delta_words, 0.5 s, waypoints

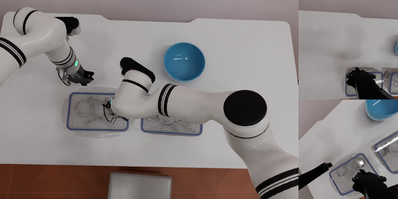R -90 768 154, -22 97 6, 83 22 -51, 0. L -190 751 250, 5 100 -2, 100 -5 0, 0. Camera 846, 3 97 25, 100 -3 0

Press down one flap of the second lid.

R right 2 down 1 tipaway 0 L right 4 down 29 near 18 tipnear 1 cw 1
